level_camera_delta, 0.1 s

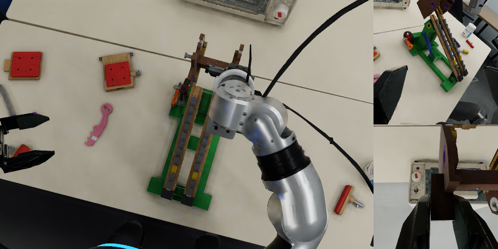R 91 592 256, 19 76 62, -96 0 29, 18. L -242 590 139, 93 25 27, 36 -46 -81, 81. Camera 808, 0 97 26, 100 0 0

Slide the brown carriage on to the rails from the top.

R504498495502503501482 L500500500500500500501
